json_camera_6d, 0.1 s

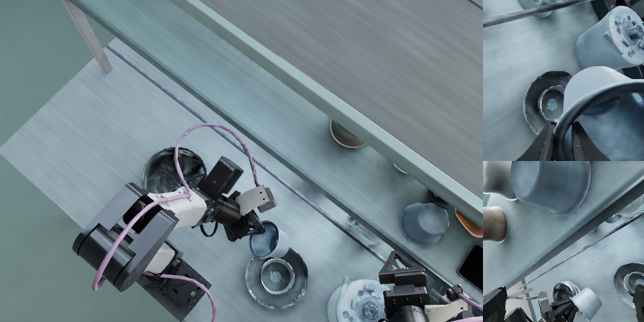R 270 201 780, 12 -50 86, 25 85 46, 88. L 40 153 1048, 68 41 61, 27 63 -73, 12. Camera 1305, 0 -31 -95
{"right": {"position": [0.270, 0.201, 0.780], "rotation": [0.961, -0.159, -0.227, 0.250, 0.853, 0.457], "gripper": 0.088}, "left": {"position": [0.040, 0.153, 1.048], "rotation": [0.680, -0.660, -0.320, 0.271, 0.632, -0.726], "gripper": 0.012}}

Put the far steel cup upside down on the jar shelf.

{"right": {"position": [0.253, 0.205, 0.782], "rotation": [0.986, -0.131, -0.099, 0.164, 0.851, 0.499], "gripper": 0.089}, "left": {"position": [0.067, 0.157, 1.012], "rotation": [0.592, -0.710, -0.381, 0.190, 0.582, -0.791], "gripper": 0.000}}
